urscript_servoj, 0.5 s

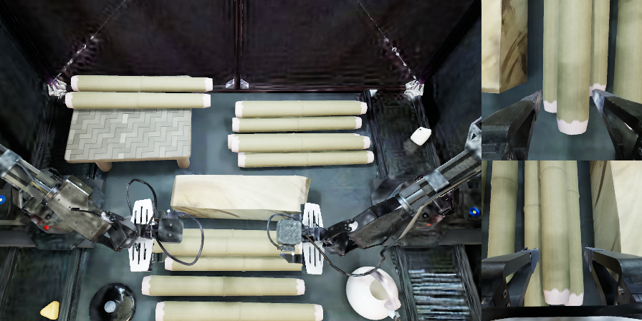R joints 28 -6 41 -43 35 61, -101 -104 113, 14 56 -82, 99 -5 13, 53. L joints -30 -14 46 27 43 -49, -95 176 113, 11 -42 -90, -99 -3 -11, 55. Camera -303 17 959, 44 -2 -90, -1 -100 2
servoj([0.4839, -0.1053, 0.7075, -0.7579, 0.6023, 1.0695]) # right
rq_move(45) # right
servoj([-0.5267, -0.2506, 0.8001, 0.4745, 0.7469, -0.8566]) # left
rq_move(40) # left

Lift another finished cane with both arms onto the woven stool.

servoj([0.5179, -0.0869, 0.7060, -0.7817, 0.6110, 1.0990]) # right
rq_move(46) # right
servoj([-0.5662, -0.2295, 0.7816, 0.4978, 0.7463, -0.8592]) # left
rq_move(44) # left
